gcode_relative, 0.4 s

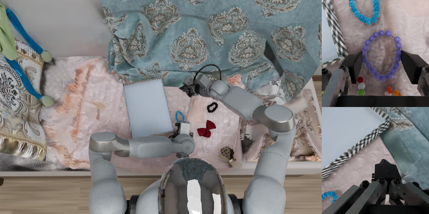R 659 -38 86, 39 59 -71, 84 -55 0, 0. L 431 -51 13, 49 -7 -87, -14 -99 0, 58. Camera -25 53 1427, 39 1 -92, 0 -100 -1

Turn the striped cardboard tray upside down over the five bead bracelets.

T2 G91 G1 X0.6 Y0.2 Z0.4 A-0.2 B-0.1 C0.2 S70.3
